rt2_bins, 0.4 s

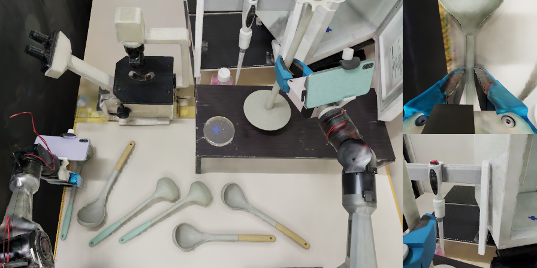R 496 -242 404, 96 21 -20, 21 -98 -3, 15. L 322 369 13, 17 -1 -98, -9 -100 0, 11. Camera -2 3 1046, 43 -5 -90, -4 -100 3

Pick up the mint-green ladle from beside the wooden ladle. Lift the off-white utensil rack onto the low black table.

0 133 110 116 122 128 123 255 128 128 128 128 128 128 255
